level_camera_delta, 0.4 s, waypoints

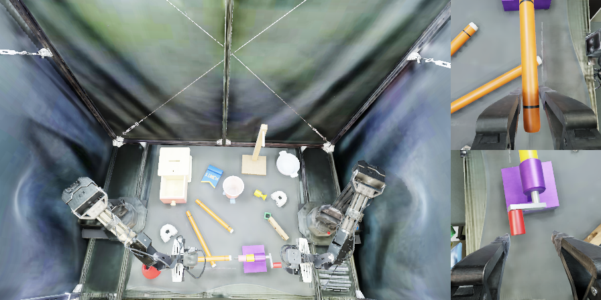R 267 1071 48, -59 81 2, 5 2 100, 46. L -95 1101 53, 64 77 3, 4 0 -100, 20. Camera 1225, 2 89 45, 100 -3 0

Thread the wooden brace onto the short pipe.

R506521608485561456501 L494442571500502502480
